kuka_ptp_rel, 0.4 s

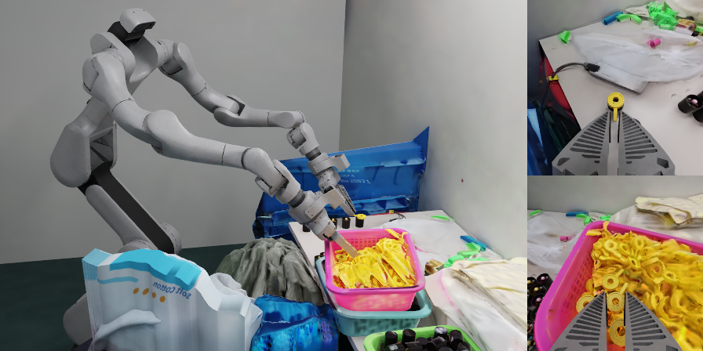R joints 6 -27 -53 -46 36 -35 22, 799 -184 129, 62 31 -72, 51 -85 7, 29. L joints 23 28 20 -77 -44 58 13, 696 280 54, 60 -5 -80, -7 -100 0, 14. Camera 1068 -1665 907, -32 88 -34, 94 34 0

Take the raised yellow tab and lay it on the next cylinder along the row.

R: PTP_REL {A1 0.00, A2 0.00, A3 -0.11, A4 0.05, A5 -0.12, A6 0.07, A7 0.15}
R: GRIP(21.7)
L: PTP_REL {A1 2.18, A2 0.95, A3 -4.50, A4 -8.21, A5 -3.55, A6 6.75, A7 4.19}
L: GRIP(14.9)
